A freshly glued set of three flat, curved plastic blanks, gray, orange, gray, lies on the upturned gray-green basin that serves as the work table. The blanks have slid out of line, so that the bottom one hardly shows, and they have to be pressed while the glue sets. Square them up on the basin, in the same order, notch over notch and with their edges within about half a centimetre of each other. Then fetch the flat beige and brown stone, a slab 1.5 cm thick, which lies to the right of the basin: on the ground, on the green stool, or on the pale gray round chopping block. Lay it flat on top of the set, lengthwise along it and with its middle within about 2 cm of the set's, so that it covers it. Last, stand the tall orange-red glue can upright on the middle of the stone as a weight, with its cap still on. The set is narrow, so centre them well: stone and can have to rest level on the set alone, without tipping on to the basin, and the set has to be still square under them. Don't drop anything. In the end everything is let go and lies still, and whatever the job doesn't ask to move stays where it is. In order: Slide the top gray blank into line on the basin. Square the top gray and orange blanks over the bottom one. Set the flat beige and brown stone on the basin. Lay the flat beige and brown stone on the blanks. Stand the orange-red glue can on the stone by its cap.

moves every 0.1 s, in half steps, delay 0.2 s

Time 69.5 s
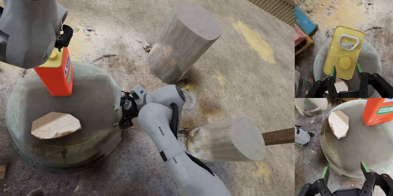C559 R510662302441581494491500600088e585599191 L439627352478591534584500554059e443597213

L494528513
L495516509500500500465
L499508504500500500465
L500504502500500500467
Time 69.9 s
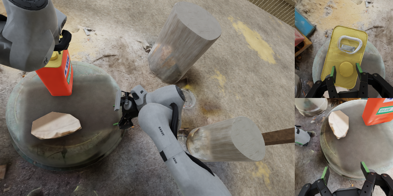C559 R510662302441581494491500600088e585599191 L437633354479591534585500552058e442597214

L500502502500500500477
L500502502500500500485
L500502502500500500485
L498502502500500500485
